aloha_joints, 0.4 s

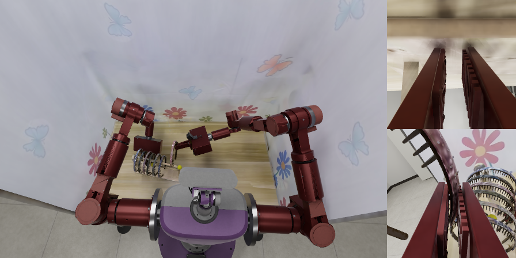R joints 39 106 101 88 -93 -78 63, 321 127 308, -27 94 -19, 87 15 -48, 5. L joints 165 -103 -67 -71 -18 -79 -158, 327 334 30, -72 10 -69, -15 -99 1, 9. Camera -93 37 1231, 49 1 -87, 5 -100 1
[2.882, -1.795, -1.166, -1.231, -0.310, -1.386, -2.760, 0.10, 0.683, 1.857, 1.766, 1.540, -1.628, -1.368, 1.105, 0.05]

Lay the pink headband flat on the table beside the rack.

[2.883, -1.798, -1.167, -1.233, -0.311, -1.374, -2.759, 0.09, 0.681, 1.863, 1.746, 1.549, -1.660, -1.353, 1.171, 0.00]
